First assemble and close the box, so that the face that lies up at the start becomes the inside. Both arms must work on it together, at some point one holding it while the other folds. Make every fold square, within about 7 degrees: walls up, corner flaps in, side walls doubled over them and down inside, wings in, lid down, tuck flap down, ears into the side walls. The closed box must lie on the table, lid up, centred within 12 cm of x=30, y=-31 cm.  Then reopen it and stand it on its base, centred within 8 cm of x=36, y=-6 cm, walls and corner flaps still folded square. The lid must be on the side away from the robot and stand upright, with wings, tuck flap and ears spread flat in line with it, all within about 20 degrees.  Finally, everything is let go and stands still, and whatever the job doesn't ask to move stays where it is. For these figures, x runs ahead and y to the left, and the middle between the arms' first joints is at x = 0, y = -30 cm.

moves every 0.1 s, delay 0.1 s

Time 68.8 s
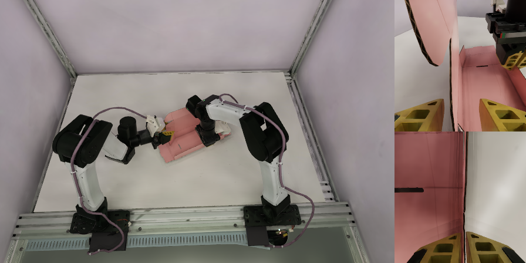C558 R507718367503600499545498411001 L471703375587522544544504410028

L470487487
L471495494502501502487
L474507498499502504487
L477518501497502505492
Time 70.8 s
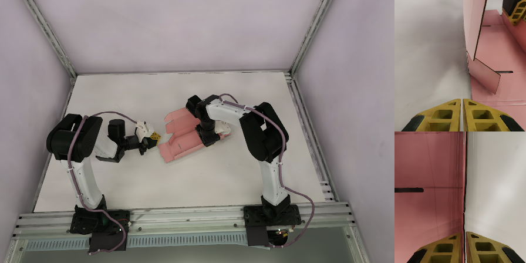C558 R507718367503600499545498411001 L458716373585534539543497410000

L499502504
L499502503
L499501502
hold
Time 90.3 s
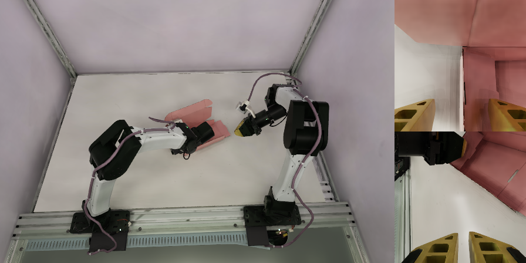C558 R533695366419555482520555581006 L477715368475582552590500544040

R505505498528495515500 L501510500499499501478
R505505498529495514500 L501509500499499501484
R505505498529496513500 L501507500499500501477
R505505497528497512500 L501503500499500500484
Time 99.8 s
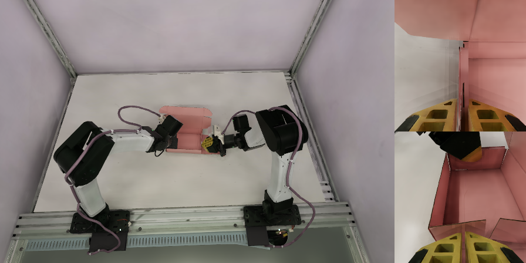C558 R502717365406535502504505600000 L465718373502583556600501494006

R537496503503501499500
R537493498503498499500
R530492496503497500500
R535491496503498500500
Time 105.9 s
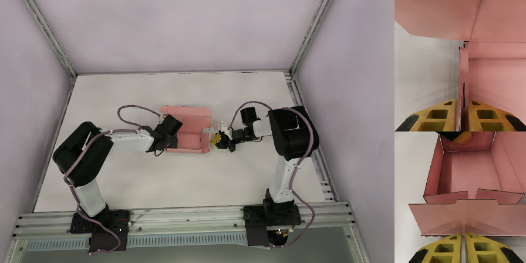C558 R509715367411546502504504600000 L465717373503583556600501494006

R484501510503503497500
R485505509502503496500
R486508508502502496500
R492511507502503495500
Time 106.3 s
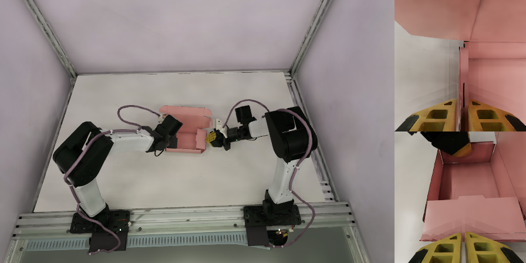C558 R504712368410544502504503600000 L465717373501582557600502495006

R497514507501503494500
R499500508501503495500
R498487507501503496500
R486482508501502496500
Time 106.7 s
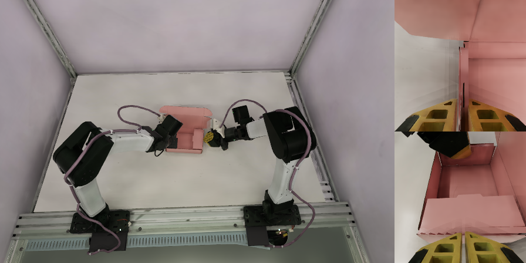C558 R503713368411546502505504600000 L465717373502583556600501494006

R475479510502502497500
R474493512502502497500
R480506513502503497500
R490507517504504497500 L500499501500499500514
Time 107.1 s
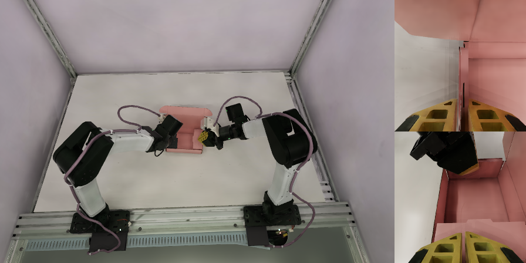C558 R496708366412547500503506600000 L465717373502583556600501494006

R495507518505504498500 L500499501500499500511
R497507517504504498500 L500499501500500500508
R497507515504503498500
R497507514503503498500
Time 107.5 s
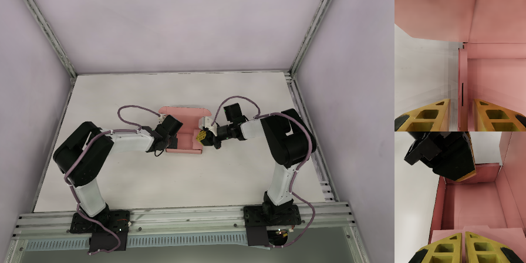C558 R495708367412547502504505600000 L465717373502583556600501494017

R498508513503502497500
R498505512503502498500 L501499501500500500516
R497500509504501499500 L501499501500500500516
R498498506503500500500 L501499501500500500509
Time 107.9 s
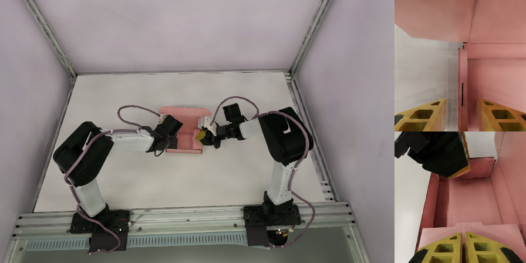C558 R495711369413549504506504600000 L465717373502583556600501494028

R499499503
hold
hold
R500490499 L499490492
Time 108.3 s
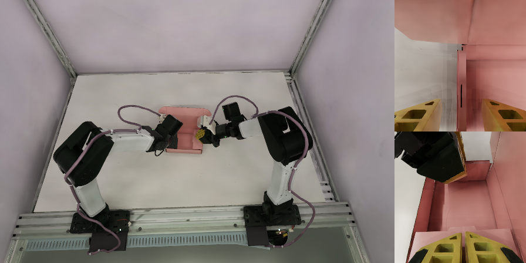C558 R494710371413548505507502600000 L465717374502583556600501494032

R500480499 L498480485
R502480498495505496514 L497470479
R505482496490509492507 L498460476
R507485494486514489505 L492463484
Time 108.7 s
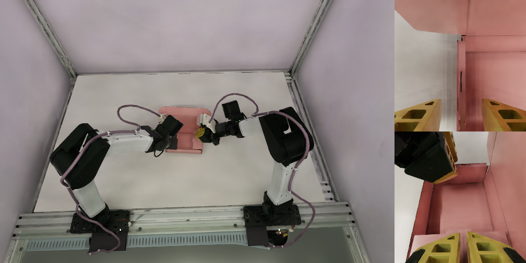C558 R494708372414550506508503600006 L466714370503584555600501494032

R508489494483516487500 L485473492
R510492493482518486500 L479482498501498502500
R511493493482520486500 L478484500
R512493493483521486507 L476483502498502502500
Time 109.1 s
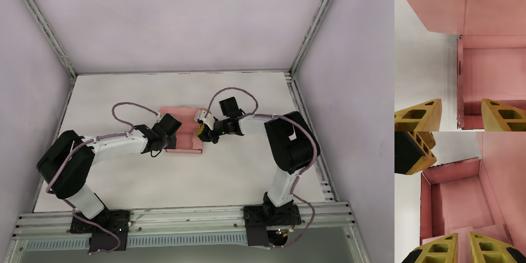C558 R495705371421561510523513597007 L465707367504583555600500494032

R512492494483522486507 L477483500495507503500
R513491495485523487507 L480484499491513504500
R514491495486524487500 L484483498488519504500
R515491494488525487505 L485482497487523502500
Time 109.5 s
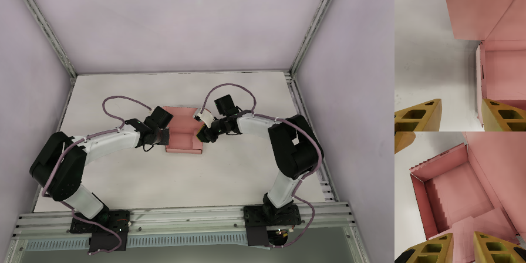C558 R496705371433572515543522588016 L458704369504586550600502490032

R514491495489526487500 L485484494485525502500
R514490496491527487505 L485487490485527500500
R515490497492528487500 L487488489485528499500
R517489497494528488506 L488491488485529497500
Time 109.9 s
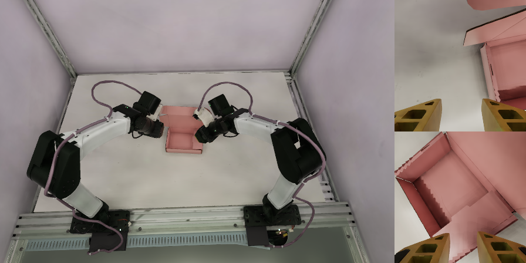C558 R498704370446582521563523574022 L453698372512591539596500472032

R518489497496529488500 L489492488485529495500
R517491498498529489505 L491494488485529493500
R516493500499530489500 L492494487486529491500
R514494503501530490505 L494492488487529488500
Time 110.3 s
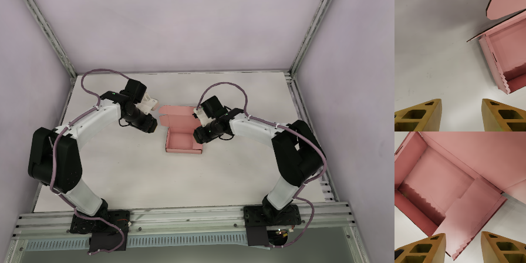C558 R499704369462588528581518556029 L448694374523594525587491452032

R512495504503531490500 L496490489489529486500
R512499505505531490506 L499488491491528483500
R512503504505531490500 L501487491492527482500
R514507505506531490506 L504486491494526479500
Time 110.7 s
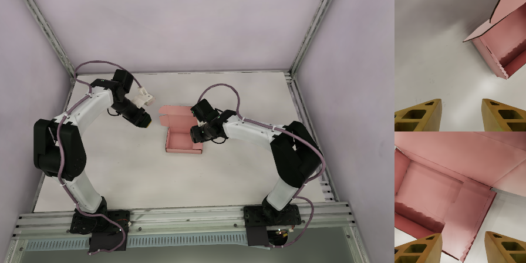C558 R498703369476589539593511534036 L445691377538592512572479434032

R515506505508531491500 L506485491496525478500
R514503506510529492505 L508485491497522477500
R514501506511526493500 L510485491498519478500
R514500507510523494500 L510486491499515480500
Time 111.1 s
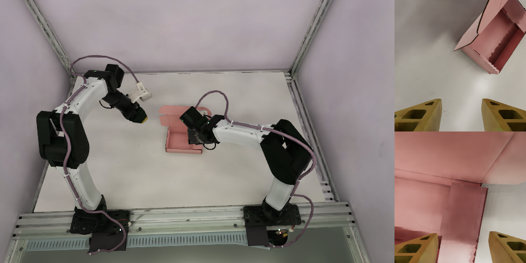C558 R498706370491587548599504511042 L444688380554584503553468421032

R515498506508517495500 L509489488498511485500
R514497505506512495500 L508489490498509485500
R513496503504508496500 L507488492499508485500
R511496502503506496500 L506488495499507483500
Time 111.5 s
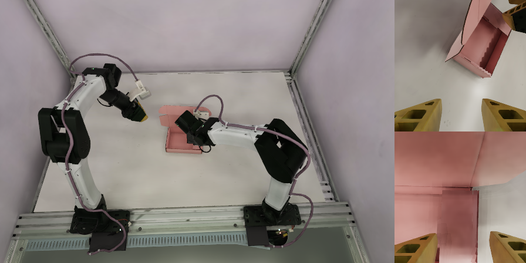C558 R499706371499584554600502498043 L446686380563577499541465415032

R510497501502504496500 L505489495499507484500
R510497500502503495500 L506490493498505487500
R509498500501502496500 L506491491497504490500
R507499499500501496500 L505492489496502492500
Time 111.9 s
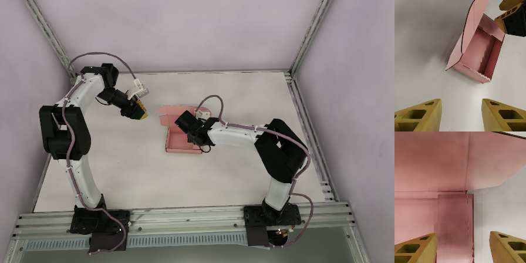C558 R500706372502583556600501495043 L446685382570572498533465412032

R504499499 L504493489496502493500
R502499499 L503494490496501494500
L503494490495501494500
L502496491496501495500
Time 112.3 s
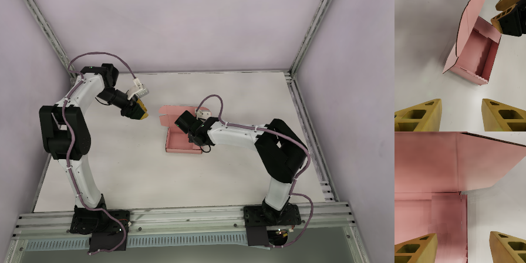C558 R501705372505583556600499494043 L447684381572570497531464412032

L501497493497500497500
L500499496
L500500497
L500501498
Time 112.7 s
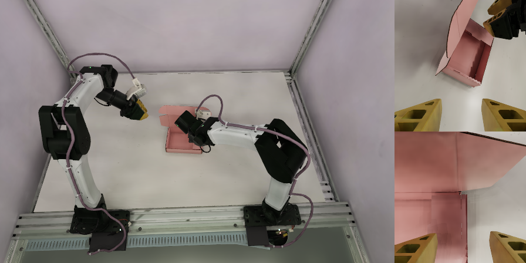C558 R501705372505583556600498494043 L447683380574567495529461413032

L499501499
L499502499
L499502499
L500502499
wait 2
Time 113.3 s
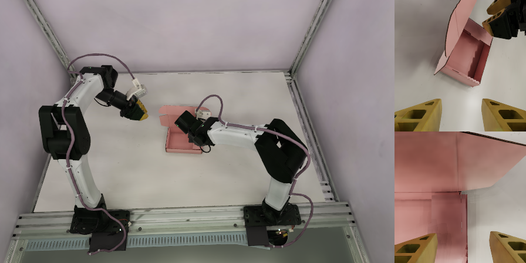C558 R501705372505583556600498494043 L447683379574567494529460413032

hold
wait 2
R498511500 L501495505504502493500
R496519500 L503492509506504488500
R496521500 L503492509507504487500
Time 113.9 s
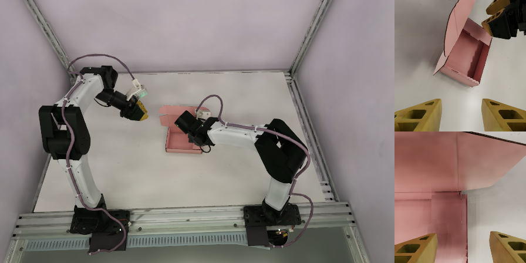C558 R501706372505583556600498494043 L448683379576565494528460412032

R497522500 L505491512509504484500
R499521500 L507488514511505482500
R500517499 L506489513510504485500
R501518499 L506490514511503485500
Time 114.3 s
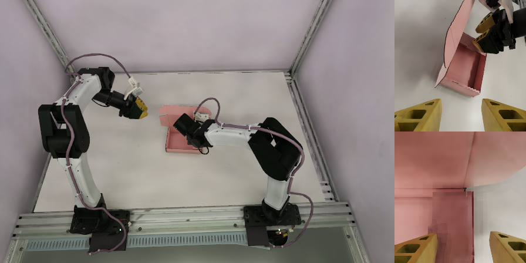C558 R500710372505583555600497495043 L448681381583555496520463409032

R501517499 L506488515512502485500
R502518499 L505488516513501485500
R502517498 L504492514511501488500
R502516498 L503497510507501491500
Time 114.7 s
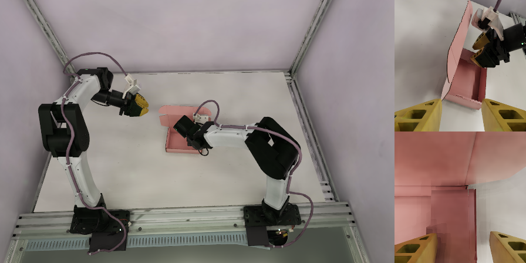C558 R500713372505583555600498495043 L449678384589545499515469406032

R502516499 L502501507504501494500
R502518498 L501503506502500496500
R503517498 L501504505502500497500
R503515498 L500504505
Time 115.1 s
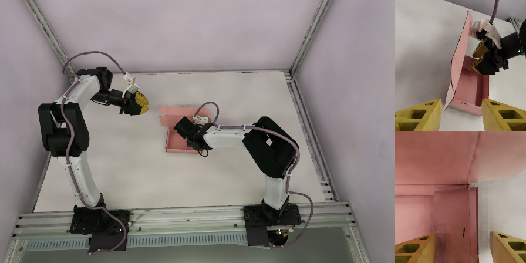C558 R500715372505583556600498495043 L450677385591541500513473405032

R503511498 L500503504
R503510498500501501486 L500502503
R503510498500501501486
R503510498500501501493
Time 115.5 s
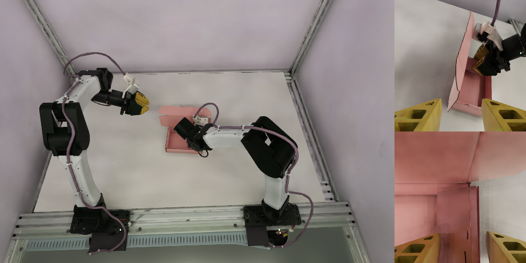C558 R500716372504583556600498495033 L450678386592539501512473404032

R503508498
R501504500
hold
R500501500500500500485
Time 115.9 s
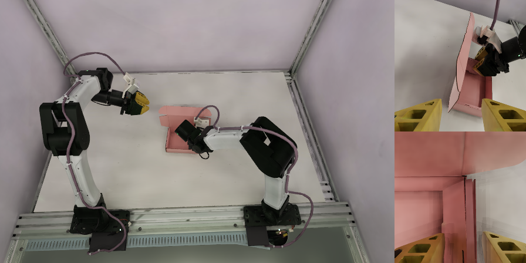C558 R501718371504583556600499494030 L450677386592539501512474404032

R501501500500500500485
R501501499500500499492
hold
hold
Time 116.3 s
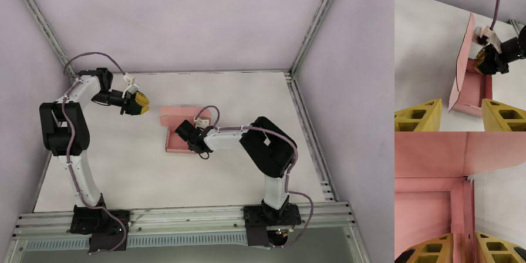C558 R500718371504583556600499494015 L450677386592539501512474404032

hold
R501500500500500500485
R501500500500500500485
R500500500500500500495
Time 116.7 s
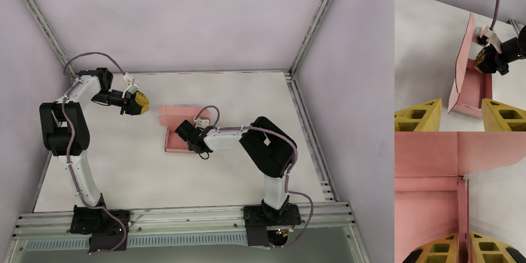C558 R500718371504583556600499494006 L450677386592539501512474404032

R500500500500500500495
R500500500500500500495
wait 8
R500500500500500500514
R500500500500500500511
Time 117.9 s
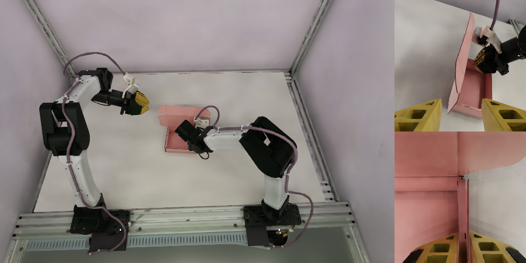C558 R500718371504583556600499494006 L450677386592539501512474404032

R500500500500500500508
hold
hold
hold
R500500500500500500516
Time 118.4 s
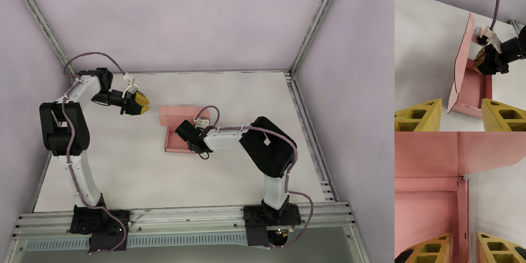C558 R500718371504583556600499494016 L450677386592539501512474404032

R500500500500500500516
R500500500500500500508
hold
hold
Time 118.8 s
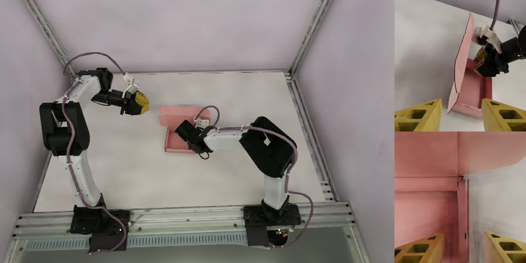C558 R500718371504583556600499494032 L450677386592539501512474404032

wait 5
R500489492
R499479485
R499468478
R500458476
R507459485
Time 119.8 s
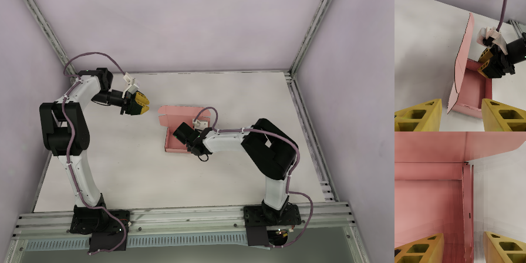C558 R499716367503584555600499495032 L450677386592539501512474404032

R514466494
R518472501
R520475502
R523476502497498499500
